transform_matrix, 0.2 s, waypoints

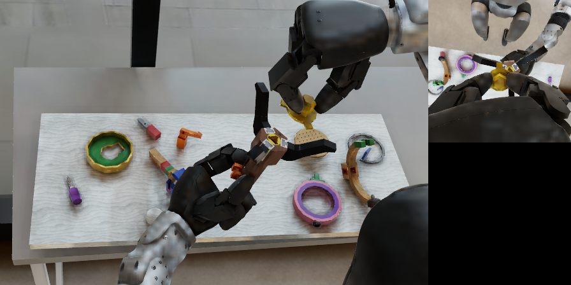R 277 -3 326, -25 8 -97, -17 98 12, 17, tips -19 87 122, -17 111 114, -53 60 56. L 268 41 203, -11 -70 71, 97 -23 -8, 23, tips 2 67 127, 1 97 130, 42 40 58. Camera -135 202 780, 61 -16 -78, -8 -99 14
right matrix: -0.954 -0.172 -0.246 0.277 -0.196 0.977 0.078 -0.003 0.227 0.123 -0.966 0.326; gripper: 0.017; thumb: -0.019 0.087 0.122; index: -0.017 0.111 0.114; middle: -0.053 0.060 0.056
left matrix: -0.218 0.970 -0.108 0.268 -0.681 -0.230 -0.695 0.041 -0.699 -0.078 0.711 0.203; gripper: 0.023; thumb: 0.002 0.067 0.127; index: 0.001 0.097 0.130; middle: 0.042 0.040 0.058

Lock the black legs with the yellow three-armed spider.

right matrix: -0.934 -0.249 -0.255 0.271 -0.286 0.951 0.117 0.007 0.213 0.182 -0.960 0.320; gripper: 0.000
left matrix: -0.216 0.970 -0.109 0.268 -0.681 -0.229 -0.696 0.041 -0.700 -0.076 0.710 0.203; gripper: 0.000; thumb: 0.002 0.068 0.127; index: 0.002 0.098 0.131
